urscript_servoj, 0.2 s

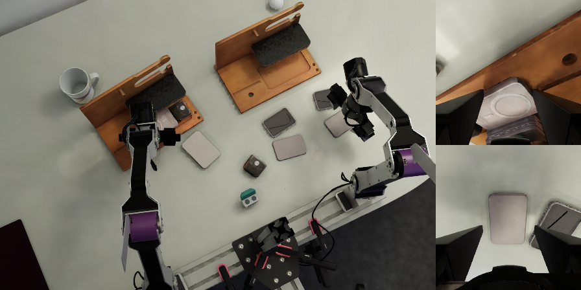R joints -20 87 41 -42 0 63, 210 -369 37, 1 -1 -100, 99 14 1, 75. L joints -20 117 72 -26 2 7, 407 142 28, 30 -14 -94, 44 90 1, 60. Camera -22 148 1407, 23 -11 -97, -44 -90 0
servoj([-0.3444, 1.5252, 0.7161, -0.7340, 0.0052, 1.0975]) # right
rq_move(38) # right
servoj([-0.3421, 2.0477, 1.2565, -0.4490, 0.0423, 0.1199]) # left
rq_move(82) # left

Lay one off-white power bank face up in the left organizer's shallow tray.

servoj([-0.3444, 1.5252, 0.7159, -0.7335, 0.0052, 1.0983]) # right
rq_move(40) # right
servoj([-0.3448, 2.0468, 1.2548, -0.4355, 0.0486, 0.1183]) # left
rq_move(84) # left
